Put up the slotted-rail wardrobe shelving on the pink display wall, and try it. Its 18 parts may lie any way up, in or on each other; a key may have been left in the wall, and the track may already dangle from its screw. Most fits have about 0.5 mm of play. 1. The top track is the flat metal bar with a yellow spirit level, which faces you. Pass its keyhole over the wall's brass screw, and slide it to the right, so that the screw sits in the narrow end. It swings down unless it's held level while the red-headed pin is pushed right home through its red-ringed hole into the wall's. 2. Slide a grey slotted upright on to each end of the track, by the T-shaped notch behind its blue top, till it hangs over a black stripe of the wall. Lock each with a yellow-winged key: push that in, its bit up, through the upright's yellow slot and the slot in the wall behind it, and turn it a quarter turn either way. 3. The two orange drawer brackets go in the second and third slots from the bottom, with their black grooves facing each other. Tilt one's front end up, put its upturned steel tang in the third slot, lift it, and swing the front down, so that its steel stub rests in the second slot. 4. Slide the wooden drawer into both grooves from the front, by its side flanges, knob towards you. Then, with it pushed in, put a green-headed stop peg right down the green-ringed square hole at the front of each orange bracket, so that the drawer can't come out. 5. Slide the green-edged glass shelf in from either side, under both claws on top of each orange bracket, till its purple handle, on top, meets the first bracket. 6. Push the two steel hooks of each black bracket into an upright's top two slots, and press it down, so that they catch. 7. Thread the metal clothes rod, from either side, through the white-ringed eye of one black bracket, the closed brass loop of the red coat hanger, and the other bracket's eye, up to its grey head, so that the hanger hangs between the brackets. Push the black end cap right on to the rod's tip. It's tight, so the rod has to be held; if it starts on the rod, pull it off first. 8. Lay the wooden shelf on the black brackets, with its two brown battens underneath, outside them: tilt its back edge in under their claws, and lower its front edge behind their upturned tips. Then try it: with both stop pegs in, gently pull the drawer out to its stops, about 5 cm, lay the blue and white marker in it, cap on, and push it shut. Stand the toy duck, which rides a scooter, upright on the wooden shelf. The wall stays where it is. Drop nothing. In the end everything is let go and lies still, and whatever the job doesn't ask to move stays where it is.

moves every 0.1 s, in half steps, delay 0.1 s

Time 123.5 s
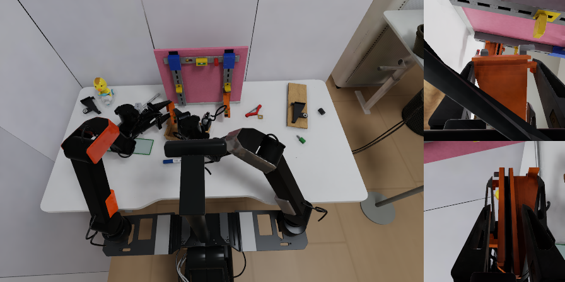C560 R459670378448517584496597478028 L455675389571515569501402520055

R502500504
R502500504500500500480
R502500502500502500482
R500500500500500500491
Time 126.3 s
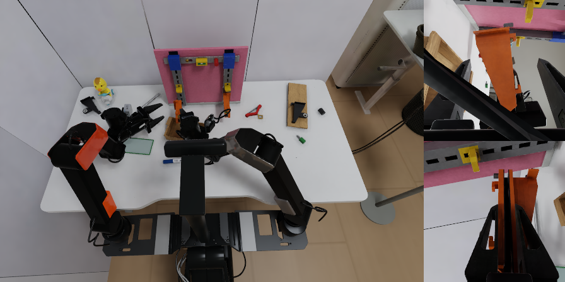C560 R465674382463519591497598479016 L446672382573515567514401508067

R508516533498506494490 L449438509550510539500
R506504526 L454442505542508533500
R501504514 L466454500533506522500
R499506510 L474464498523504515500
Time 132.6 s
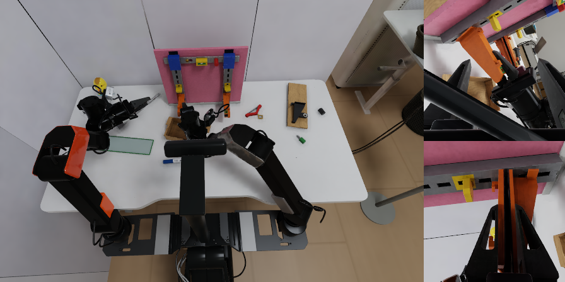C560 R465676392468514594500599485016 L436658383575512565542416467067

R502500500510500497490
R502500500510502501490
R500502500512502505490
R500504500512500505490
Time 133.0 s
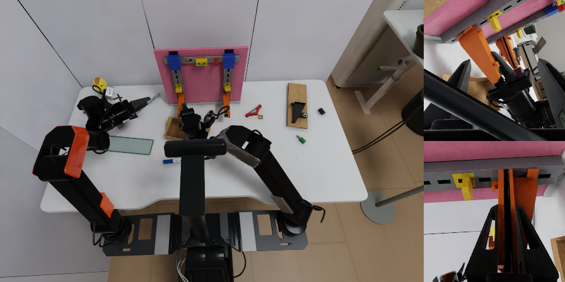C560 R465677392468508594501600492016 L436658383575512565542416467067

R502504500510500503490
R502506500508500502490
R502506500508500502490
R502504500
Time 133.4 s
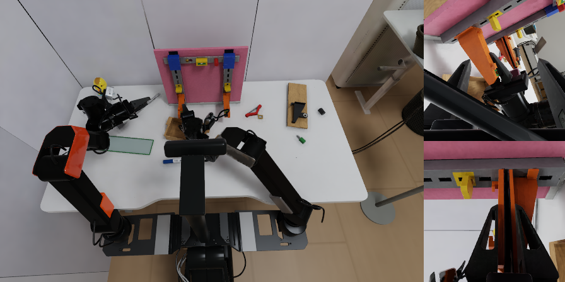C560 R465678392468501595499600498016 L436658383575512565542416467067

hold
hold
hold
R500500500500500500516
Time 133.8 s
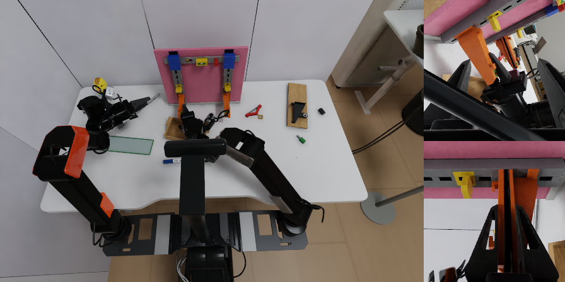C560 R465678392468500595499600500016 L436658383575512565542416467067

R498500498500500500516
R505502476500500500513
R507504452
R509506446
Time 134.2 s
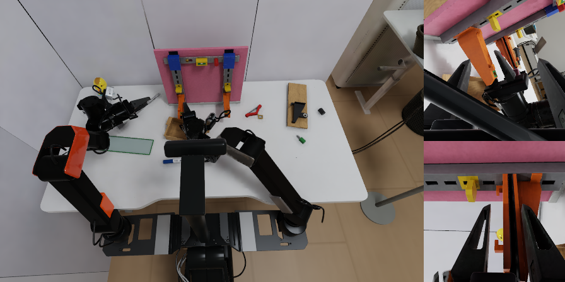C560 R467677392469498595497600501031 L436658383575512565542416467067

R503508450
R502506470
R499506486
R497506492
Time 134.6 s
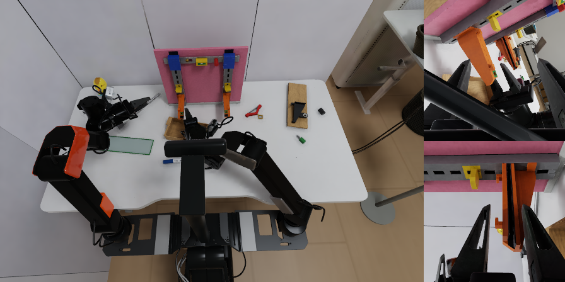C560 R468677385469498595497600501031 L436658383575512565542416467067

R497506492
R496506494
R496506494
R496504494
R498504496
hold
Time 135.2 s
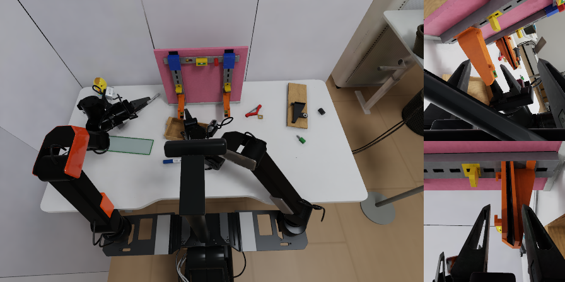C560 R468677385468499595498600501031 L436658383575512565542416467067

hold
hold
R511476511503496484500 L527510484498494506469
R525452520506492470500 L552522467495488512469
R556424530511486451500 L579540423492488526481
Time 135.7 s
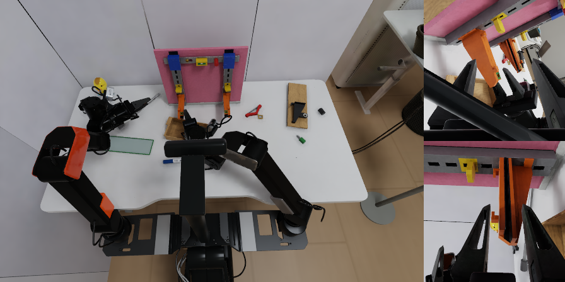C560 R468676384465501594507600501031 L437660382571515568546416470048

R584416533514482435500 L589550393494488536500
R607440521514478429500 L582564375497492550500
R618464507515474427500 L572574374500496560500
R625496486515470427500 L568582400506498570500
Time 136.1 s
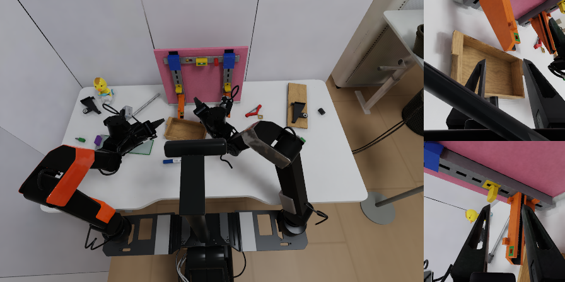C560 R483663389453510588550585517031 L448673367552537577573434483037

R628510470515468427500 L573584424509504579500
R625518448516464433500 L578576443512508573500
R622520433518460439500 L577570451512510567500
R603524428515464453500 L560550462509510549500
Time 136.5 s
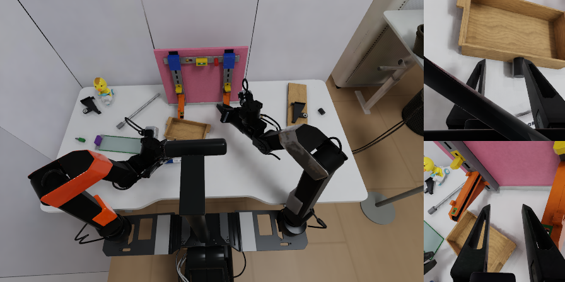C560 R505666381440527576577546544031 L457687355525550583596479484037

R582522433512472465500 L548536467506510534500
R555518447509480477500 L525520482505506518500
R539514460505486486500 L513510491502504506500
R521506481502494494500 L504504496
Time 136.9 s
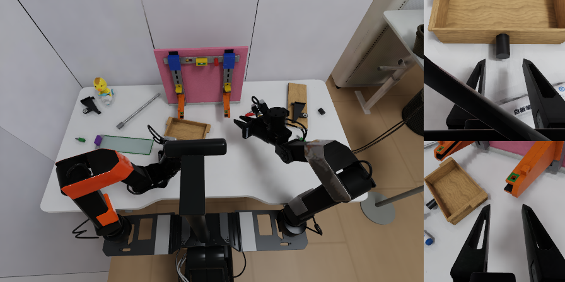C560 R520670368433536565574522563031 L465692350519550585598499479037

R508502495
hold
hold
L501512518502500502500
L502522536
